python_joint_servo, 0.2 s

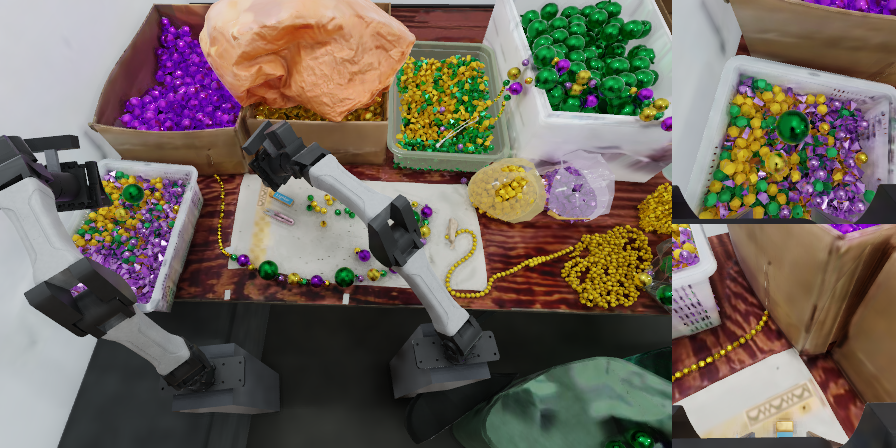R joints 39 145 138 -35 -12 -11, 480 116 105, 44 62 -65, 82 -58 0, 44. L joints 33 106 112 -66 18 28, 367 503 221, 56 -1 -83, 0 -100 2, 51. Camera -124 -19 958, 46 -3 -89, -10 -100 -2
right.servo_j([0.676, 2.526, 2.411, -0.613, -0.208, -0.184])
right.gripper.move(0.044)
left.servo_j([0.570, 1.856, 1.952, -1.159, 0.314, 0.481])
left.gripper.move(0.051)

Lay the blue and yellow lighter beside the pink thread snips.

right.servo_j([0.646, 2.219, 2.062, -0.637, -0.119, -0.110])
right.gripper.move(0.043)
left.gripper.move(0.050)
